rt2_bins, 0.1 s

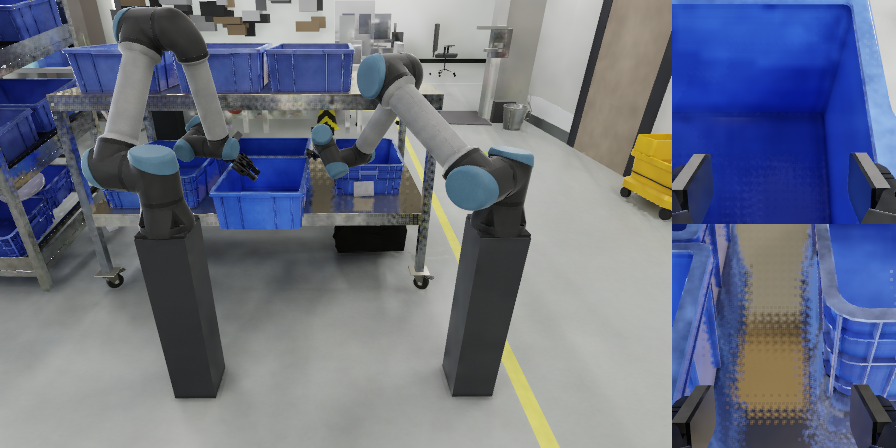R 618 40 234, 82 0 -57, -1 -100 -1, 60. L 463 308 217, 0 -72 -69, -100 0 0, 60. Camera -1045 -3 758, 89 -1 -45, -1 -100 0

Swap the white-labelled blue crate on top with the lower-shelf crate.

0 128 131 128 128 128 128 76 126 132 128 130 128 128 76
